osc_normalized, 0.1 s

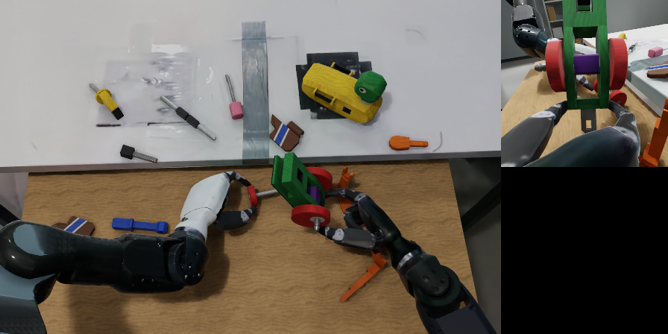R 454 -126 10, 7 98 -19, 99 -10 -13, 52, tips 0 95 172, 1 164 187, -13 98 116, -31 103 119, -51 105 116. L 497 -1 -34, 30 -82 -49, 95 26 15, 38, tips 36 87 175, 37 143 185, 37 94 119, 53 96 115, 70 102 111. Camera 126 -17 905, 42 2 -91, 4 -100 0

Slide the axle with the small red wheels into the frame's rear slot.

[0.001, -0.003, 0.000, 0.000, 0.000, 0.000, 0.96, 0.000, 0.000, 0.000, 0.000, 0.000, 0.000, 0.000, 0.000, 0.000, 0.000, 0.000, 0.000, 0.000, 0.000, 0.000, -0.007, 0.012, 0.046, -0.066, 0.042, 0.030, 1.00, 0.000, 0.000, 0.000, 0.000, 0.000, 0.000, 0.000, 0.000, 0.000, 0.000, 0.000, 0.000, 0.000, 0.000, 0.000]
